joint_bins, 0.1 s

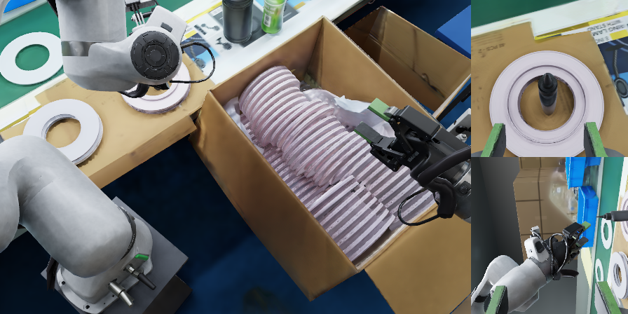R joints 1 -1 8 -145 102 98 -53, 436 18 318, 9 100 0, 0 0 -100, 72. L joints -3 -35 28 -170 88 142 -107, 349 499 199, 33 58 -74, 87 -49 0, 66. Camera 35 -7 863, 33 26 -91, 62 -78 0

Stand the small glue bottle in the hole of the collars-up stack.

128 128 128 128 128 128 128 203 128 128 128 128 128 128 128 186
